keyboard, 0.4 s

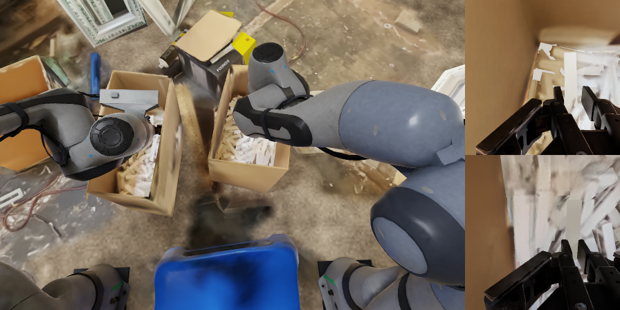R 105 820 378, 6 100 -7, -96 8 26, 14. L -248 734 326, -12 89 44, 99 10 7, 28. Camera 907, 1 95 32, 100 -1 0

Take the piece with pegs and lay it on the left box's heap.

R> a1 r67 w1 x14 L> d1 r70 x1
